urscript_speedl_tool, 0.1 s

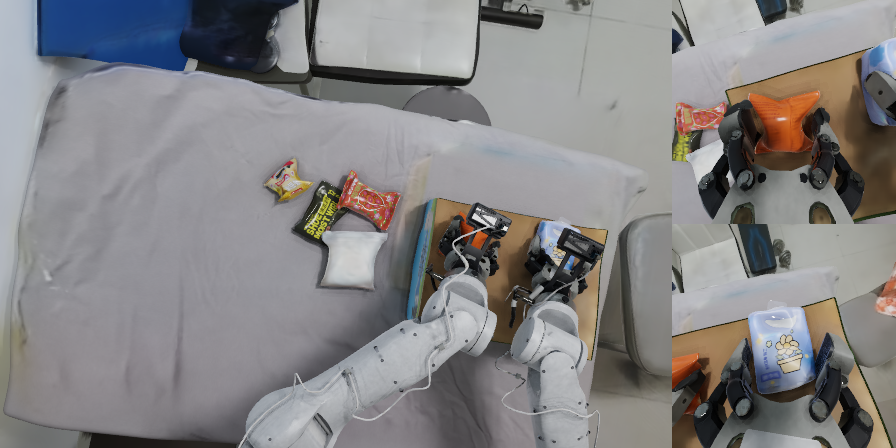R 423 1193 6, 31 66 68, 91 0 -42, 90. L 263 1195 31, 28 77 58, 90 1 -44, 75. Camera 1334, 0 100 4, 100 0 0

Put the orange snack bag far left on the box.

speedl(in_tool([0.004, 0.002, -0.010, -0.02, -0.02, 0.03]), a=5) # right
rq_move(24) # right
speedl(in_tool([0.009, 0.004, -0.016, 0.01, 0.01, -0.03]), a=5) # left
rq_move(57) # left
